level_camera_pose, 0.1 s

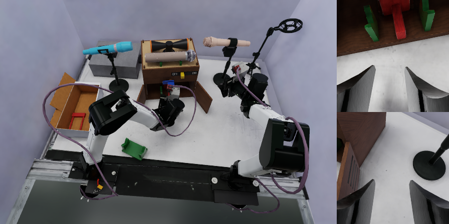R 283 670 590, -42 24 87, 88 -10 46, 46. L 10 796 563, 0 31 95, 99 15 -4, 38. Camera 849, 2 85 53, 100 -2 0
R571667398458524587588490546046 L502699391500531595599515496038

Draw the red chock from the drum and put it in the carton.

R571668397458524587588490546046 L506699392500523597600507498038
